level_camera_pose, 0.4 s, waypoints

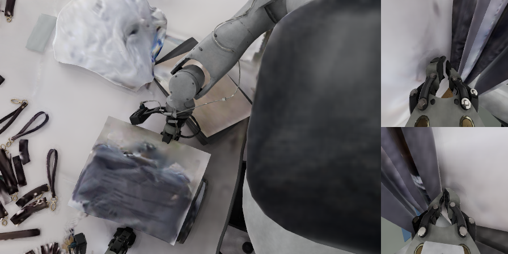R -78 916 126, -30 69 -66, 28 73 63, 0. L -184 924 -110, 30 67 68, 27 -75 61, 0. Camera 944, 0 98 21, 100 0 0
R480729281470569434528573563000 L454731222530567568527425561000

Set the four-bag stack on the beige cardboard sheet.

R481731281470569434528572563000
